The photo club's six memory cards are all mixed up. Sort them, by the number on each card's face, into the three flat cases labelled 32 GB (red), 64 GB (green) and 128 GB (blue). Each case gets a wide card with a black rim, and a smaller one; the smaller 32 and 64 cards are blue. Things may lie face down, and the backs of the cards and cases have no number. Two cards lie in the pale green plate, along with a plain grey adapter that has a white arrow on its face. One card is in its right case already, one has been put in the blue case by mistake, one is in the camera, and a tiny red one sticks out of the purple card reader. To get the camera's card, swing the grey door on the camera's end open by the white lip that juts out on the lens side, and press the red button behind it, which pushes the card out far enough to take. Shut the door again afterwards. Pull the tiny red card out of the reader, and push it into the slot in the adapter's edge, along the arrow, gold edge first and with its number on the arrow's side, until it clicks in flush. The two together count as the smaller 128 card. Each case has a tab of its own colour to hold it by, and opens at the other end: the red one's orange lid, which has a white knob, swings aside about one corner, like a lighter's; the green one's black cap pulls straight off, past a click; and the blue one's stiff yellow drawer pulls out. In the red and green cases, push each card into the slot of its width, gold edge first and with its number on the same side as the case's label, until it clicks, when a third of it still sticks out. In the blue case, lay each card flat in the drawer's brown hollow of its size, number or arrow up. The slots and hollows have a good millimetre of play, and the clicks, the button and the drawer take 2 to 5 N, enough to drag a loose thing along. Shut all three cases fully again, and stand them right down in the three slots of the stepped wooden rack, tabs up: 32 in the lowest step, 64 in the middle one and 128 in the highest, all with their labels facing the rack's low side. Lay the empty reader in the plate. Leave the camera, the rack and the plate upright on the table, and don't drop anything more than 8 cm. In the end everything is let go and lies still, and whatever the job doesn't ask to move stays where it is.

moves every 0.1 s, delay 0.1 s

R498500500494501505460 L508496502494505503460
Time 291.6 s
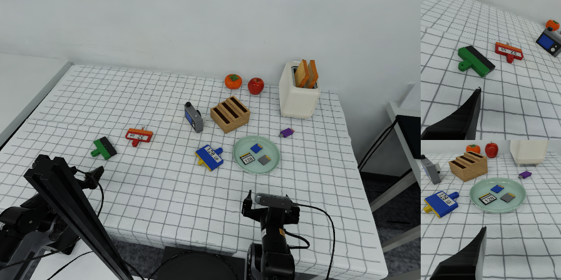C552 R548662328512540591599502486100 L408662348526543586595473485100

R495500500487501510460 L515491504488510506460
R493495503483502514460 L525482511487515508460
R492487506483503516470 L531475516488517508466
R494488506489503511482 L524480514492512506478
R494488508490503510494 L526481517495511505492
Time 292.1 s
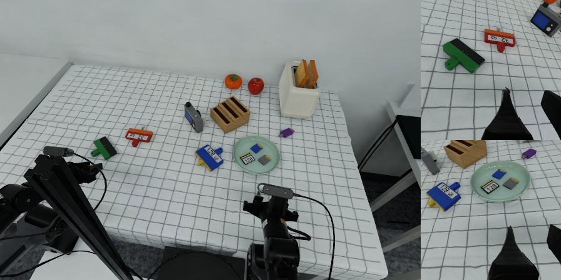C552 R547661329507559580597513481037 L416657351534561572594479473033

R494488510489503510500 L530484520494511506500
R493486513488504510500 L532484523494511506500
R493486516488504510500 L536485525496511505500
R493487518488505509500 L538488524497511505500
R494487520488505508500 L541490524497512506500
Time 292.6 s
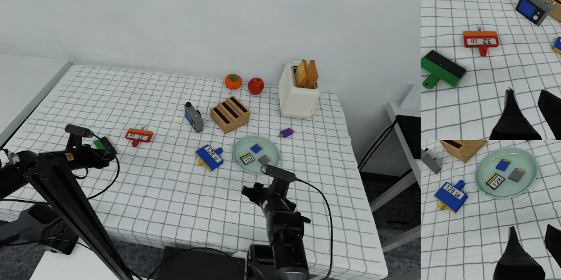C552 R543657334501574567593524472036 L429653359538572558590485459033

R496490515492504505500 L531492519499508504500
R495491518492504504500 L532496518499507503500
R494492521490505505500 L535500517498508504500
R493491526489506506500 L542499520498509504500
R495492521492504504500 L533498516499507502500
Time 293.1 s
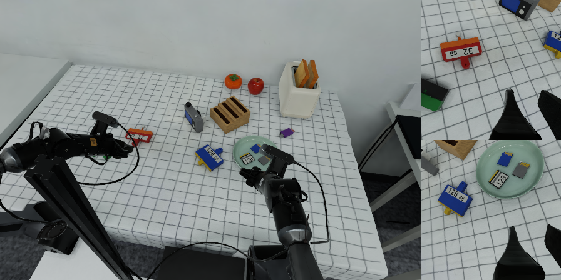C552 R541655340499582557589526463036 L441654365538578549586490450033

R493495523491505504500 L533501513499507502500
R490497527490506505500 L537504513500508503500
R488498532488507505500 L543507514499510504500
R492498525492505503500 L534504511500507502500
R490501526491506503500 L534506510500507502500
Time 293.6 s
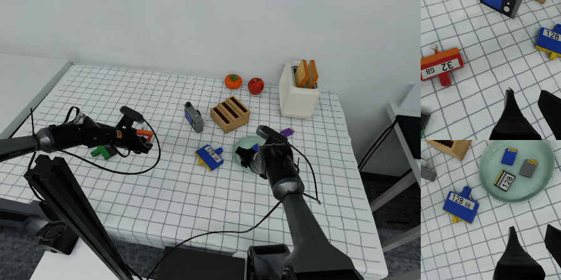C552 R538655350498590544584526452036 L454657370538582542581492442033

R488504529490507503500 L537509508500508502500
R485506536488508503500 L543512509500509503500
R490505527492506502500 L534508507501507502500
R489509527492506501500 L534510506502507502500
R486513529491507501500 L537513505501507502500
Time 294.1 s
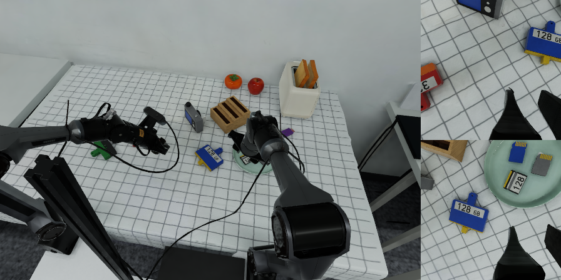C552 R533657361497595532578522442036 L467663372538585537575495434033

R483516535489508501500 L542516504501508502500
R488512526492506500500 L533511503501506501500
R487515524492506499500 L533513501501506501500
R485519525491507499500 L536515500500506501500
R482524530490508499500 L541520499500507502500
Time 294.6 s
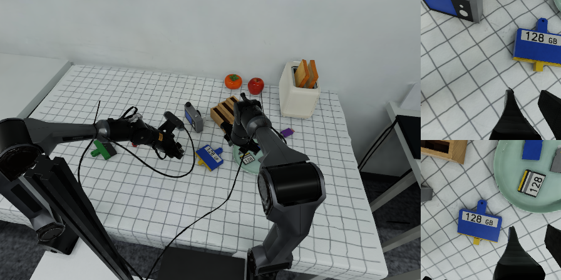C552 R527664372498598519572514432036 L479670373536587533569498427033

R487518522493506499500 L532514499501506501500
R487520519493506498500 L527512498501505500500
R487520518494506498500 L523511498501504500500
R487522517493506498500 L523510498501504500500
R489520515494505498500 L521509498501504500500
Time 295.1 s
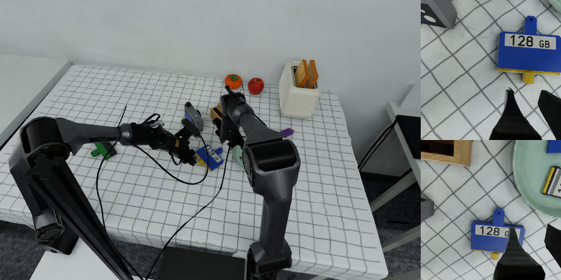C552 R520675382500600508565506424036 L490678372535589529563500422033

R491516512495504498500 L519506499501503499500
R493512510497503498500 L514502500
R494510508498503498500 L510499500
R496508506498502498500 L508497501
R497507505498502498500 L507497500
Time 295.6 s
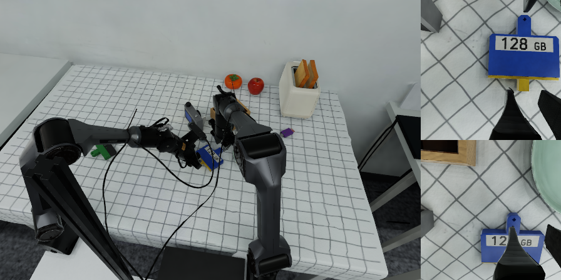C552 R517680385501600503561501421036 L492680371535589528562501421033

R497507505 L507497500
R497507505498501499500 L507497500
R497507505498501499500 L506498501
R498504504 L504499501
R499502502 L502500500
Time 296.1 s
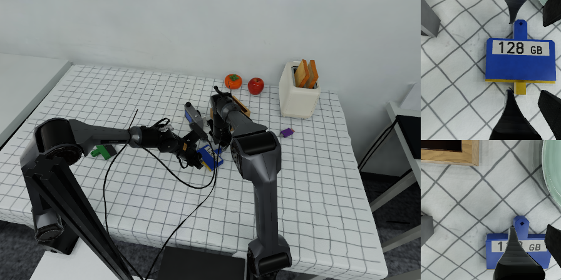C552 R516683386502600501560499420036 L494680371537588529561500421033

hold
hold
hold
hold
R499505501
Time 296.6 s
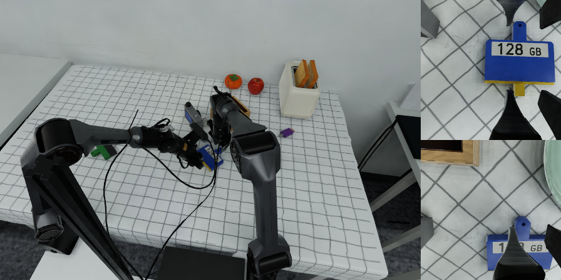C552 R516683386502600500560499420036 L494680371537588529561500421033

R499510501502500499500
R500509501
R500510500
R501511501
R501512500
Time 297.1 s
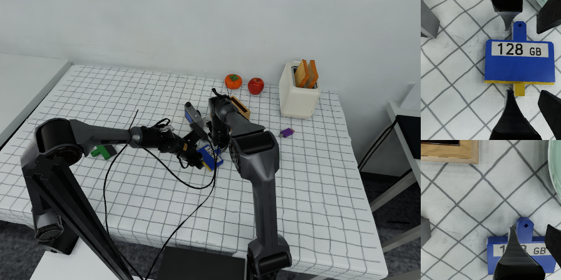C552 R515686386503600501560499420036 L494680371537588529561500421033

R501512500
R501512500
R502512500
R502510500
R502507499
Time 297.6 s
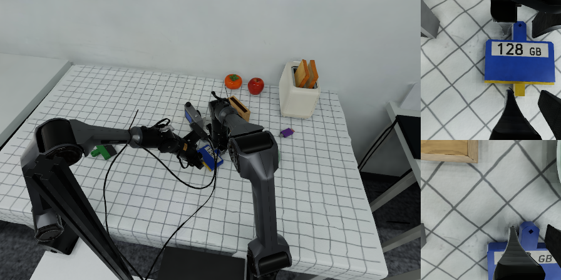C552 R515689386503600501560499420036 L494680371537588529561500421033

R502505500
R502504500
R502503500
R502503500
R501502500
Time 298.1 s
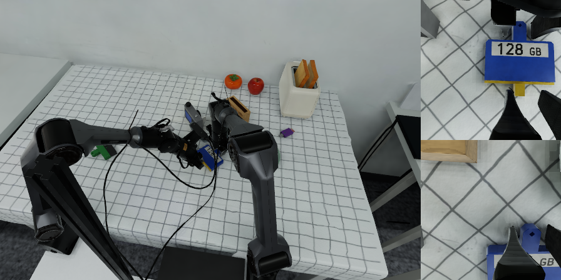C552 R515690386503600502560499420036 L494680371537588529561500421033

R501502500500499500464
R500501500500500500464
R500501499500500500478
R500500499500500500480
R500500499500500500480
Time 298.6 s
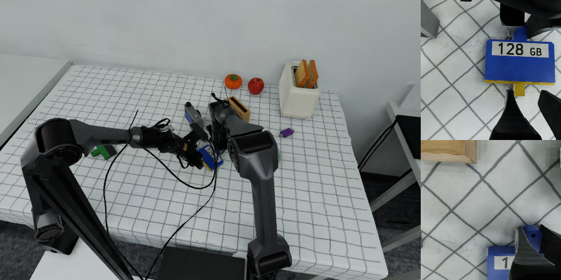C552 R515690386503600502560500420020 L494680371537588529561500421033

R500501499500500500480
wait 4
L503503502502501499500
L506507503504501498500
L507511503504501498500
L505512502503500498500
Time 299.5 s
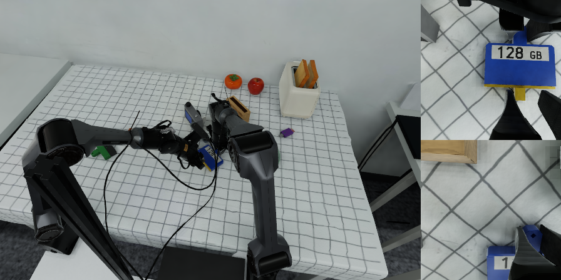C552 R515690386503600502560500420020 L496681372539587532561502421033

L503512501
L501508501
L500508500
L500508500
L499510500
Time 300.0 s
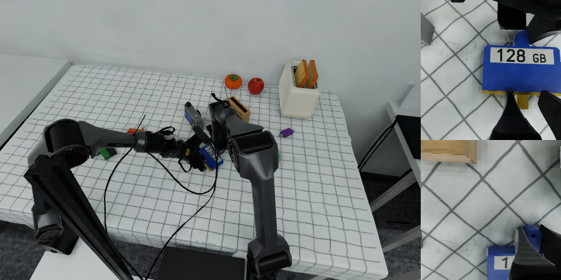C552 R515690386503600502560500420020 L497685373540586533561502421033

L499508500
L499506499
L499504499
L498503499
L498502499
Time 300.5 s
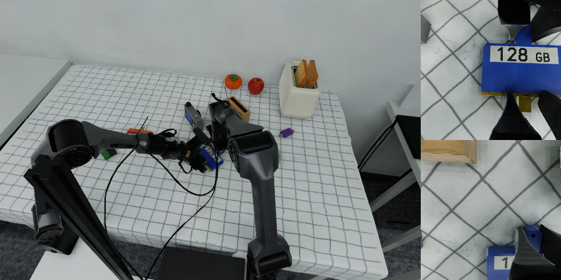C552 R515690386503600502560500420020 L497686373540586533561502421033

L498502499
L498502499
L498502499
L499501500
L499501500500501500468
L499501500500501500468
L499501500500500500482
L499500500500500500487
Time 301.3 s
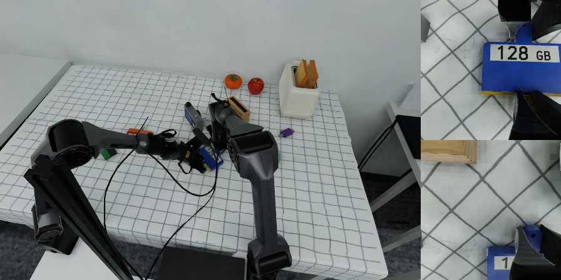C552 R515690386503600502560500420020 L497687373540586533561502420013

L499500500500500500487
L499500500500500500487
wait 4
L492500495
L485500489
L480500485
L479500484
L479500484
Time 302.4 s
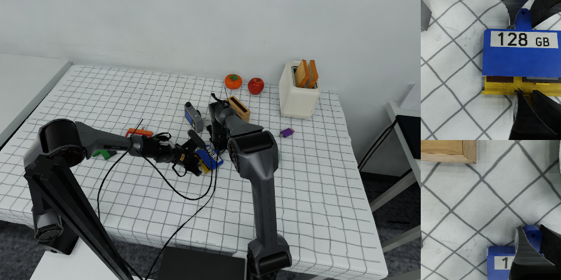C552 R515690386503600502560500420020 L491687368540585533560502420013

L479500484
L480499484
L480499485
L484499488
L489498492
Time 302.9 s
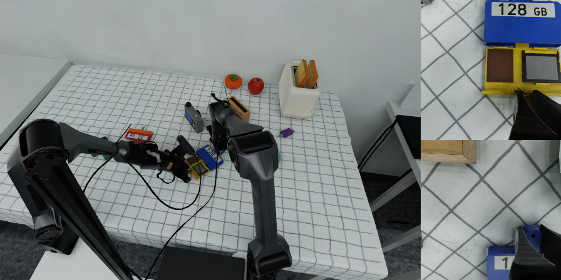C552 R514690386503600502560500420020 L483687363541585533561502420013

R502500501 L494498495
R505500502 L496499496
R506500503 L497499497
R506500503 L497499497
R506500503 L501499500
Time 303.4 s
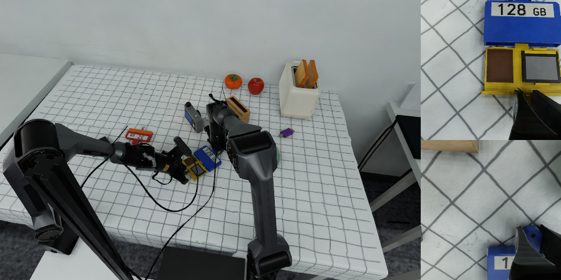C552 R513690385503600502560500420020 L483687362541585533561502421013

R506500503 L505499504
R506500503 L505499503500500502517
R506500503 L504499503501500501517
R505500503 L503499503501500501514
R503500502 L504499503
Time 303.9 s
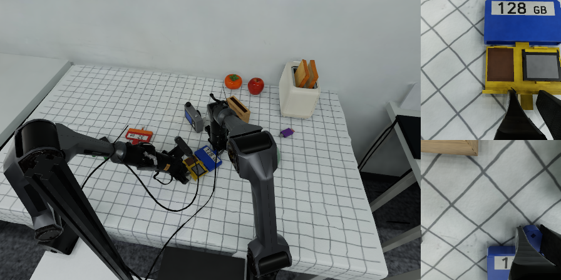C552 R514690386503600502561500420020 L483686363540585533560503420029

R502500502 L504499502
L504499502
L503499502
L503488503
L504477503
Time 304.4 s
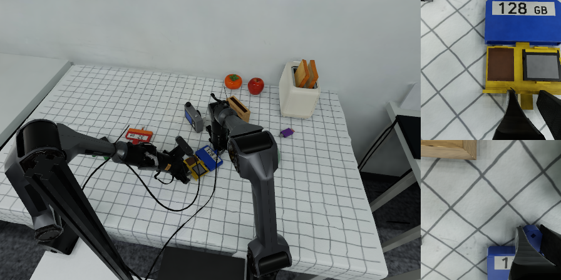C552 R515690386503600502560500420020 L484685363539586534561503421029

L504474502
L503474501
L502483500
L501490500
L501494500
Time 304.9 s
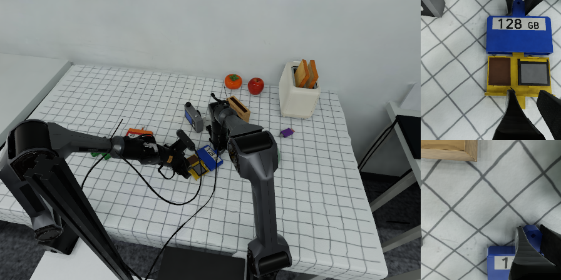C552 R515690386503600502560500420020 L485679364539586533561504421029

L501495500
L501495500
L501495500
L501495500
L501497500
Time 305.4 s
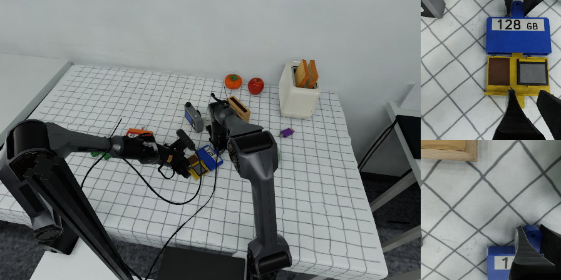C552 R515690386503600502560500420020 L485679364539586534561503420029

hold
hold
hold
R500500500500500500518 L515501500495500503525
R500499500500500500518 L529502499490500505525
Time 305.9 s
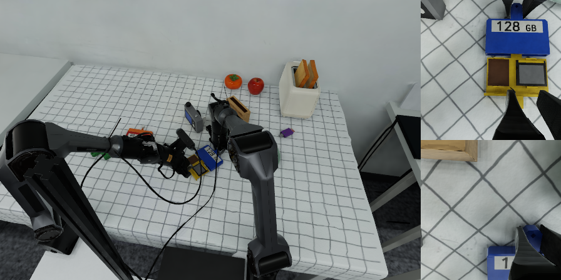C552 R515690386503600502560500420022 L486678364539586533561503421041

R499499500500500500516 L532504498489501507513
R500500500500500500500 L500500500500500500500
R500500500 L500500500500500500500
hold
L506499503
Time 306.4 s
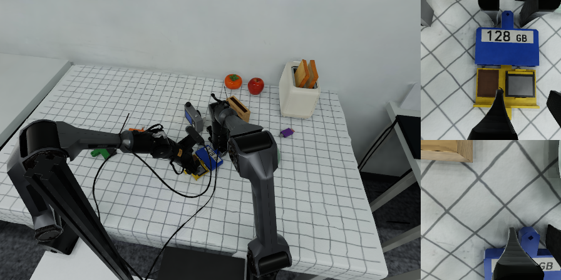C552 R516690385504600500560498420037 L493675365538588529561499420054

L501503501
L499506500
L498506500
L498506500
L499505501
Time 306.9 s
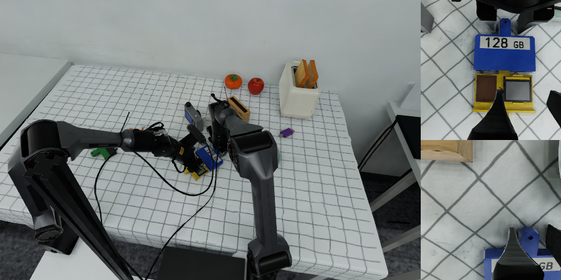C552 R516690385504600500560498420037 L493676365538588528561499420054

L499503501
hold
hold
hold
R500487500 L504506499497500502500
R500474500 L508511497495500504500
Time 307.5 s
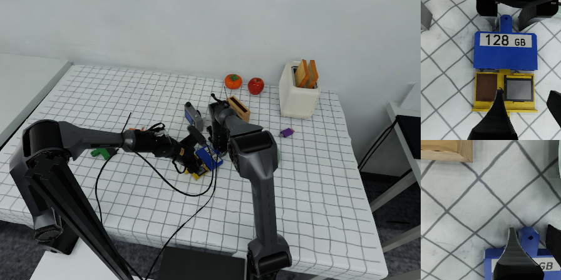C552 R516690386504600500560498420038 L493677365537589528561499420054

R499469503 L506510497496500504500
R499466504503500501500 L502506497497500503500
R504466510506502502500 L501502498
R509466515508504502500 L501500498
R522470517508507502500
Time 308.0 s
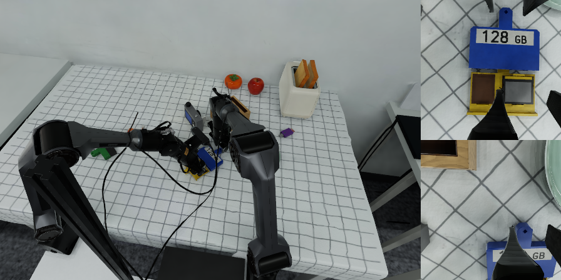C552 R518683388504600502558499419038 L494680364534591524561498421054

R531473516507509502500
R529477513506508502500
R526484506503507501500
R521490501501505501500
R518493498500505501500
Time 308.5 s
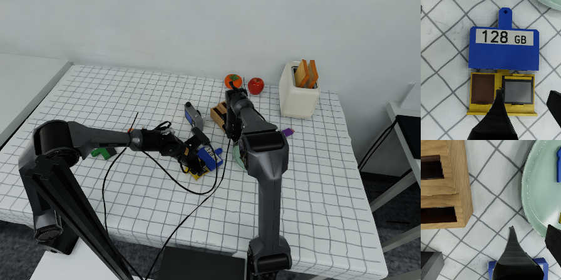C552 R530681392504600505548502412038 L494680364534591524561498421054

R515495496499504500500
R511496495499503500500
R508497495499502501500
R505496495
R504497495499501500500
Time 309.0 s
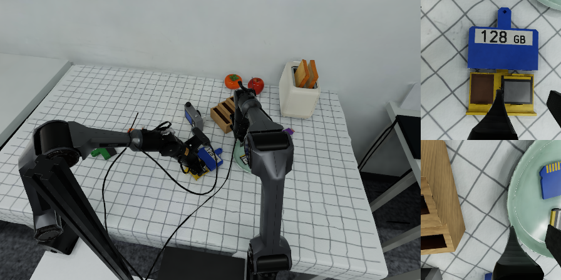C552 R536682391504600503543501410038 L495680364534591524561498421054

R502498494498501500500
R502499494
R503500493498501500500
R503499494
R501497496
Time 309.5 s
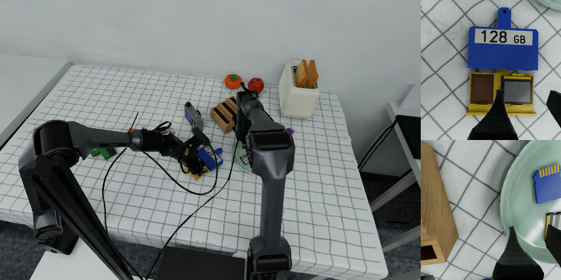C552 R538683390504600500542499409038 L495680364534591524561498421054

R499495497
R498494498
R498494498
R498494498
R498494499
R498495500
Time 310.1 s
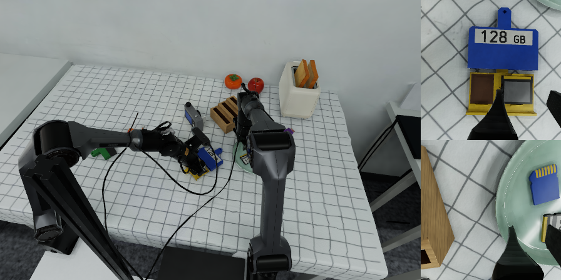C552 R538683389504600500542498409038 L495680364534591524561498421054

R499496500
R499498500
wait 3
L501505501501500499500
L501511501
L502515501
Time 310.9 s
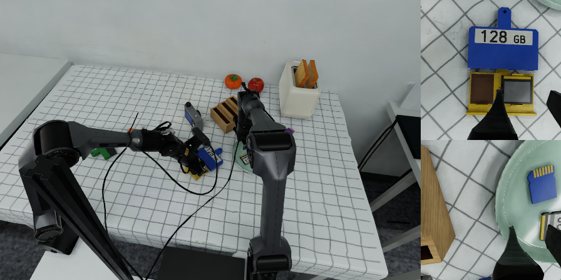C552 R538682389504600500542498409038 L495681364534591524561498421054

L502516501
L502513501502500499500
L502510502
L502509502
L502509502
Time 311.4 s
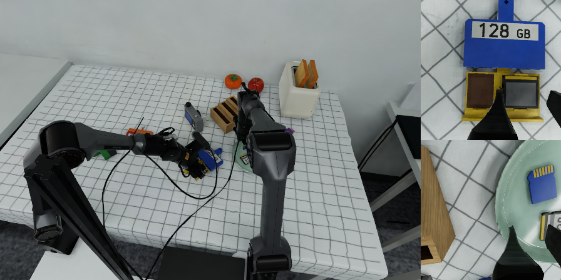C552 R538682389504600500542498409038 L495685364534591524561498421054

L502509502
L501509501
L501507501
L501505501
L501504501
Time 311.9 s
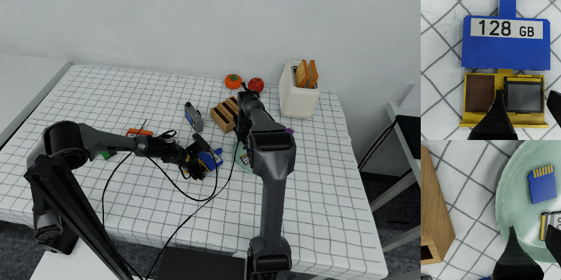C552 R538682389504600500542498409038 L495687364534591525561499421054

L501504501
L500504501
L500504500
L499504500
L499503499
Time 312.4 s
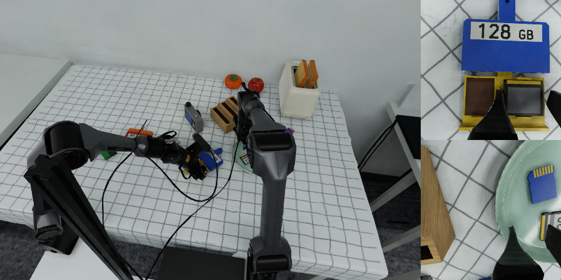C552 R538682389504600500542498409038 L496687365536590526561499421054

L498503499
L498503499
L499503499
L499503499
L499503499
L499502499
L499502499
L499502499
L499502500
L499501500
L499500500
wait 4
L499500500500500500460
L499500500500500501460
L499500499499500501460
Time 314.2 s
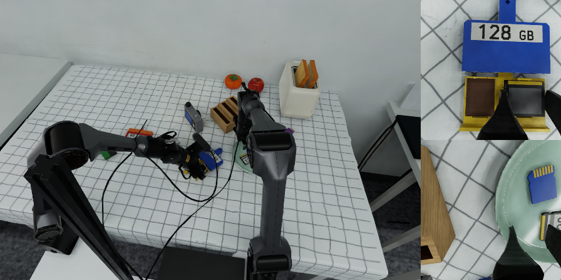C552 R538682389504600500542498409038 L496687365536590526561499420045

L499500499499500501460
L499500499500500501460
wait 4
L499495499
L499489499
L498481499
L497473499
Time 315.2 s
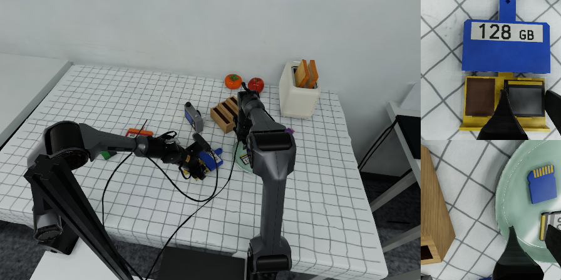C552 R538682389504600500542498409038 L495687364534591525561499421045

R486494504502501506518 L498471500500500498490
R472489508504503512518 L501471503500500495490
R466486509504503514510 L505471506501500493490
R461486507503503516500 L502473509500498491490
R457488505502503518500 L498474512499496490490
